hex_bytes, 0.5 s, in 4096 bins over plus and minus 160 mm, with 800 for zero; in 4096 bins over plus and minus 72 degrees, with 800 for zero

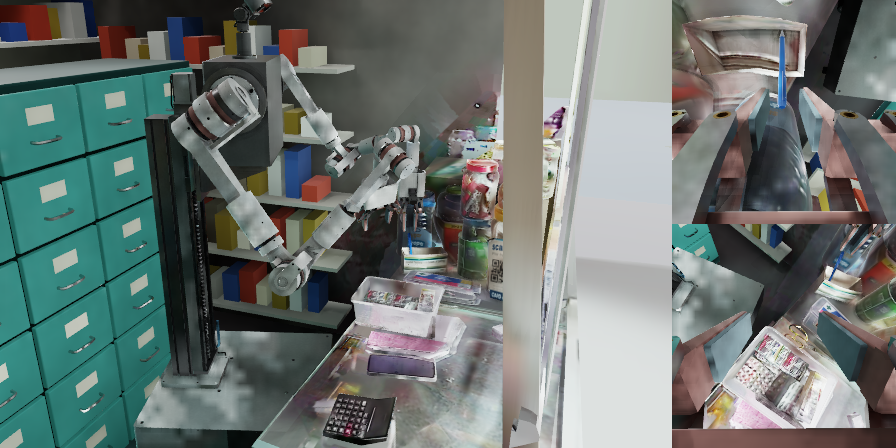R 108 533 1473, 1 79 62, 94 -21 26, 59. L 246 673 1822, 0 100 0, -100 0 -7, 27. Base. Camera 811, 0 34 94, 100 0 0

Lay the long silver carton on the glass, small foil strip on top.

8008008008008008003B282A7D042980F80F7FEA46800800800
